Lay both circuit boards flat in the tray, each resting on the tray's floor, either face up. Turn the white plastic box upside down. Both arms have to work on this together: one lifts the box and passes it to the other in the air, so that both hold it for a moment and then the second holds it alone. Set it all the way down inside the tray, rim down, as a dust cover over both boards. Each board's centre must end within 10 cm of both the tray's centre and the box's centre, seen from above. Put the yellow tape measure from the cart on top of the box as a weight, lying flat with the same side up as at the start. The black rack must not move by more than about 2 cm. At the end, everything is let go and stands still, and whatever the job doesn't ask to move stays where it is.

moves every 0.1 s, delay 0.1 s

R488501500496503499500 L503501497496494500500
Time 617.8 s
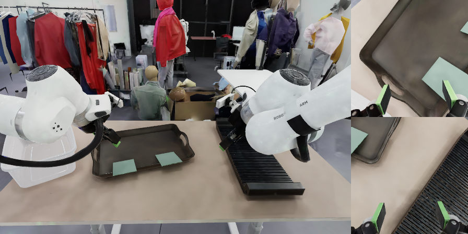C527 R551606402479586547575483564088e601494283 L441607403518586547587508452088e398496279

R476502501493506499500 L506502495492488500500
R458502504488509497500 L510500493489484500500
R451503505485512497500 L510500493487481500500
R445504505484513496500 L511504492486480500500
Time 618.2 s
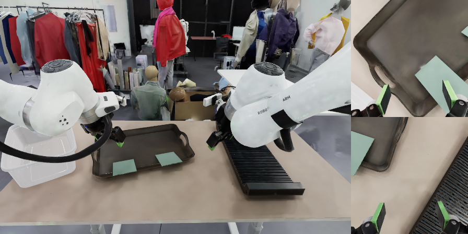C527 R539607401485592537581490558088e597495288 L444608400511592538595502469088e400496279

R446506505485512496500 L512504493486480500500
R448511505486511496500 L512508492486480500500
R446512506486511497500 L512509491486480500500
R447514505487511497500 L514513491486480499500
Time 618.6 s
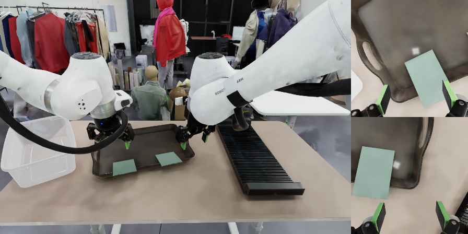C527 R516611403495598518590497544088e588499307 L449610395502598520600498499088e404496285

R449514505488510497500 L515515490487480499500
R461512504491507498500 L512514492489483499500
R471508503493505498500 L510510493491487499500
R488502502497503499500 L505504497495493499500
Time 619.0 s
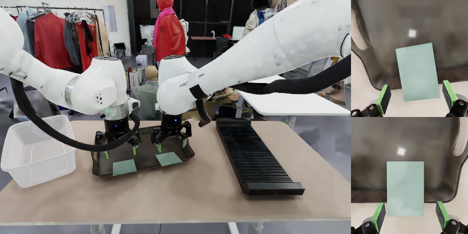C527 R497617404499600502595500532088e579509324 L454616391500600503596499527088e406497294

R496499501
hold
hold
hold
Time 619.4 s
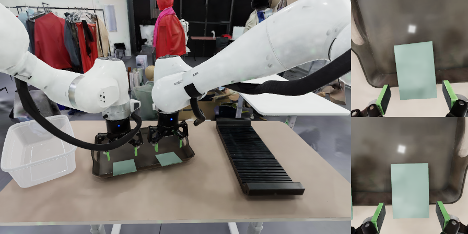C527 R495617404499600500595500531088e577511327 L455617391501600500595499530088e406497296

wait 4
L500509499
L500518499500501500500
L501525500
L500526502
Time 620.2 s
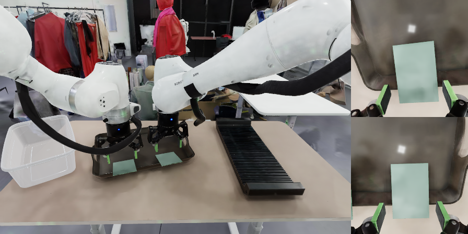C527 R495617404499600501595500531088e577511327 L455622390501600499595499530088e407498298

L500521502
L500518502
L500510502
L499505501
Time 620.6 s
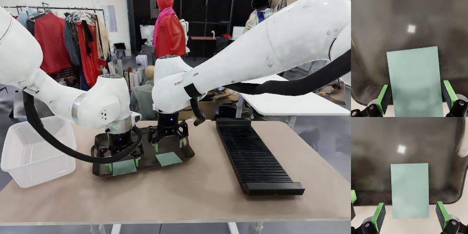C527 R495617404499600501595500531088e577511327 L455630390501600499596499530088e408499303

L499501501500500501470
L499501501500500501470
R500509500 L500501501500501501472
R500518500500501500500 L500501501500501500478
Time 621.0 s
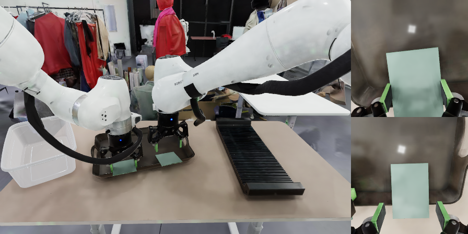C527 R496618404499600501595500531088e577512327 L455630390501600500596500529080e408499303

R499525500 L498490510501500501478
R498525501 L496480518503500501478
R499519501 L493483535510500504490
R499516501 L492495545516500506490
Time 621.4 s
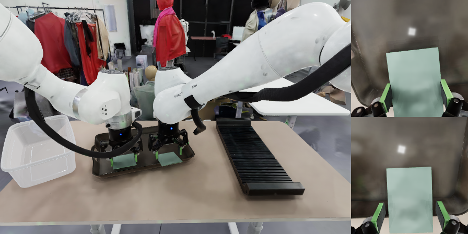C527 R496627404499600501595500530088e576513329 L454625396499600504596499529080e407500304

R499509501 L494508550518500506490
R499505500 L495510549517500505490
R499501500500500500470 L496513532511500504490
R499501500500500500470 L499519514506500502490
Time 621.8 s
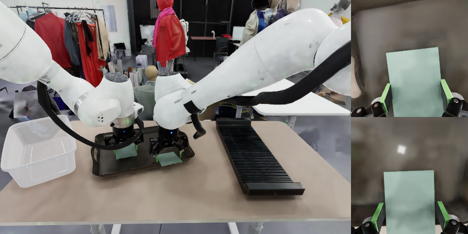C527 R496630404499600501595500530086e575515330 L451628416492595529596500529080e408502312

R499500500500500500471 L501516503
R500501500500500500478 L500507502
R500501500500500500478 L499500501500500501514
R500501500500500500478 L500499500500501501509
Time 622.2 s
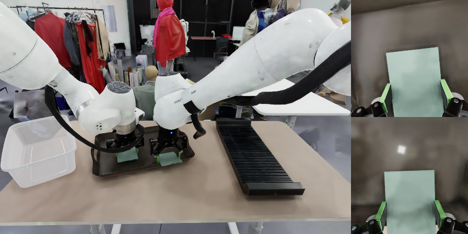C527 R495630404499600501595500530080e575515330 L451633417491595530596499529080e409504316

L500499500500500501509
hold
L497484499500500499500
L495469498
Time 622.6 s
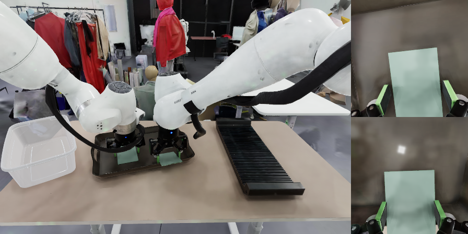C527 R495630404499600501595500530080e575515330 L452631417491595530596499529088e408503313

R496490508501500500490 L490446494498499498500
R493480516502500501490 L490437491497498498500
R484482531509500503490 L478437489497498497500
R478494540515500504490 L467443487497497496500
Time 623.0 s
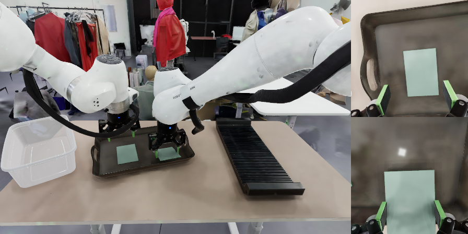C527 R493625409498600505595501530080e574515331 L447609416493596528595498532088e405498300

R473508542519500505490 L450463485496497494500
R474509541518500505490 L441477483495497494500
R486511527511500504490 L435492482496497494500
R495518513505500501490 L436495483497497494500
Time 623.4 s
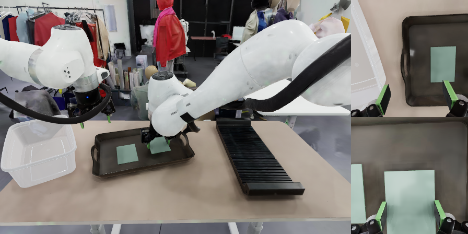C527 R483628425491595528595500530080e570520333 L425595410498597523592493537088e401496284

R499513504 L437496482496497494500
R498505502 L436495483496497494500
R499498501500501500514 L436494484496497494500
R501498501500501500509 L435495484497497494500
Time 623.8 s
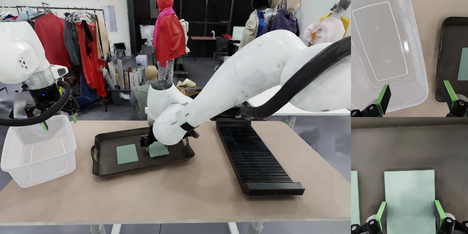C527 R482633427490594531595500530080e568523335 L397593403505598517589487543088e396496277

R500498500500500500509 L436496484496497494500
R500498500 L437497485496497494500
R501498501 L439504486497497494479
R501498501 L440511488497497495479
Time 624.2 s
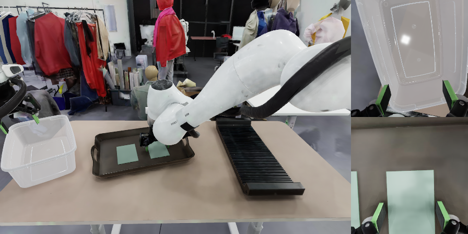C527 R482633427490594531595500530088e568523335 L368591396513598513585483549087e393496276

L454515490498498496465
L467512494498499497475
L487506499500500498485
L496501500500501499495
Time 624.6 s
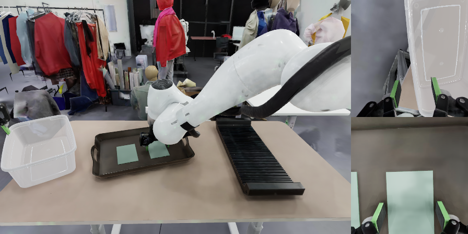C527 R483632427490594531595500530088e568523335 L350597392517598510583480553053e390496282

L503499501
hold
hold
hold
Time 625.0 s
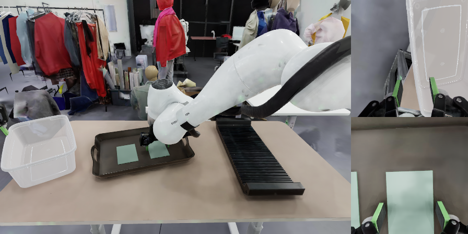C527 R483632427490594531595500530088e568522335 L350597392518598510583480552050e390496284

R500493500 L500513503
R500485500 L499526507500501500500
R500473499 L501536509500501500484
R500468499 L504535508500500500484
R501464498 L504521504501500500479
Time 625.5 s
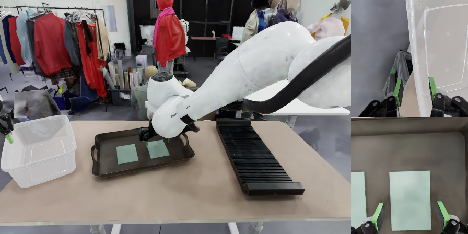C527 R483624427490594531595500530088e569520333 L351608394518598509583480552043e389497289

R503462498499500500500 L501511502501500500489
R506462495498501501495 L500502501501500500467
R508462493497501502495 L500501501500501500473
R510465490496501503491 L500501501500500500474
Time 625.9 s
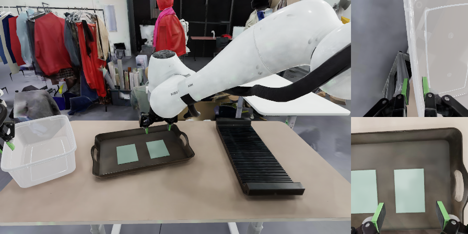C527 R485606426489595529596502529083e574513327 L351612395518598510584480551016e389497291

R512466489496501503495 L500500501500500500484
R514466488496501503490 L500486501501501499492
R514466487495502503494 L500471501501501497492
R514466486495502503489 L512457500502502493492
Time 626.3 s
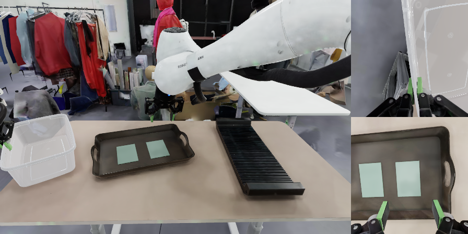C527 R490591421485596524596508526072e580507320 L351607395519598511584478550009e389497289

R513466487495501503494 L523455499503503490492
R513466487495501503489 L543476501505505487492
R514466487495502503494 L554493502505505485492
R514465488496502503489 L560506502505505484492
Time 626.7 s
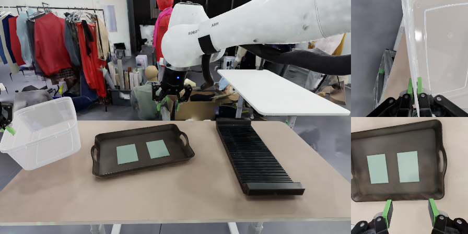C527 R495578416482597518596514524062e584502314 L364595395534593514582463545009e390496282

R514466487496502503494 L558503502506505485492
R514466487495502504489 L557501502506504485492
R514466488495501504494 L558502502506504485492
R514465489496501503489 L558503503506505485492
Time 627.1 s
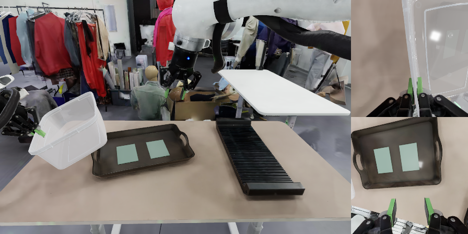C527 R501561409476596511596521520048e588499306 L392597395558580517573440534009e389496280

R513465488496502503494 L558502502506505485492
R513465488495502503489 L557502502506504485492
R514466489495502503494 L557503503505504485492
R509468489495502503489 L557504504505505485492
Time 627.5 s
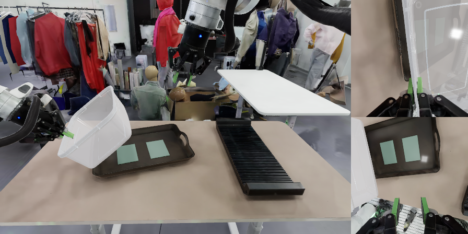C527 R506548404473596507595526516038e591497302 L414598395573566518561425525009e389496282

R504470487495502504494 L557503504506505485492
R492482489495502504491 L557502503506504485492
R484493493495502503500 L558502502505504485492
R479506497497502501500 L558502503505505484492
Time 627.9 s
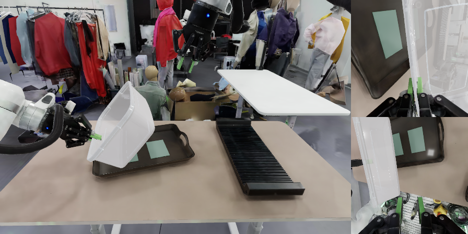C527 R506537399468595500594532512027e592497301 L439599395587547516545412515009e392497290

R480509501 L557502504506505484492
R483510502500501501500 L556502504506504485492
R483510502 L556502504505504486492
R483511502 L546501503504504488492
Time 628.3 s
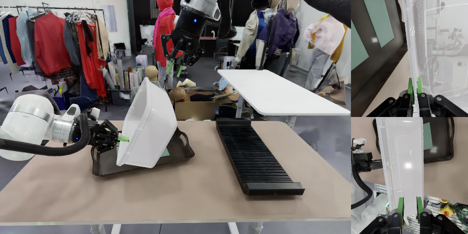C527 R498541398466594498594534511025e589498304 L463601395596526512525403505009e398499303

R482511501499501500500 L535501504503503490492
R484510502 L516498503502501495492
R486508504 L505498501
R493504503 L498497501
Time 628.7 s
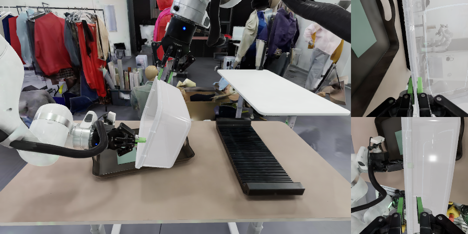C527 R491545398466594497593534510025e587499307 L475602396598515509515401501009e404502311

R497501501 L499498500
R501499502
R501500502 L500498499
R501500502
R501500502
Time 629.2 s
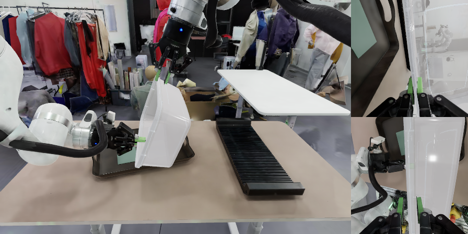C527 R490546398466594497594534510025e587500308 L475601396598515509515401501009e404501311

hold
hold
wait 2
R497502500
R495504499
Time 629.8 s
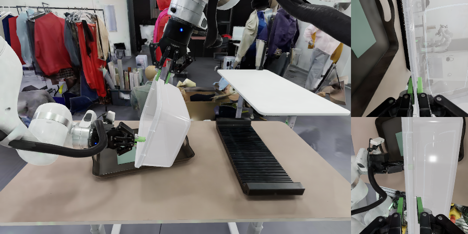C527 R490546398466594498594534510025e587500308 L475601396598515509515401501009e404501311

R495504499
R496505500
R497506501
R498506501
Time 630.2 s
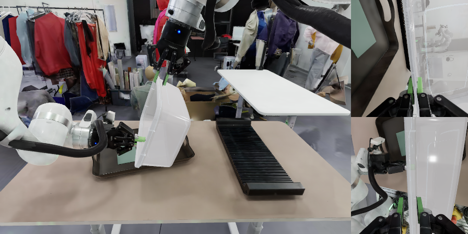C527 R488547398466594498594534510025e586500308 L475601396598515509515401501009e404501311

R498506500
R498506500
R498505500
R498505500
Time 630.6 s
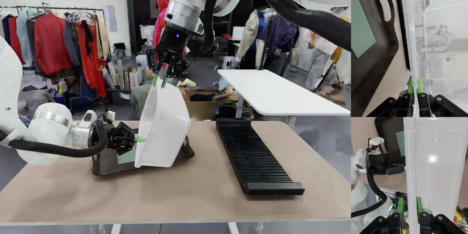C527 R488550398466594498594534509025e586500308 L475601396598515509515401501009e404501311

R497506500
R497506500
R498503500500500501475
R499501500499500501475 L502499500
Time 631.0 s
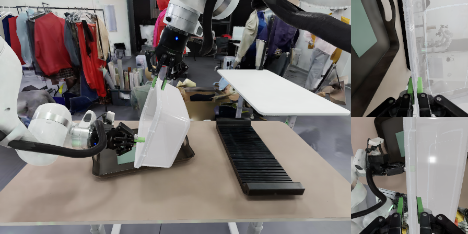C527 R487551398466594498594534509024e586500308 L475601396598515509515401501009e404501311

R499501500499500501477 L502499500
R498502499499500500487 L502499500
R499503499500500500493 L500498501
R499503499500500500493 L500498501
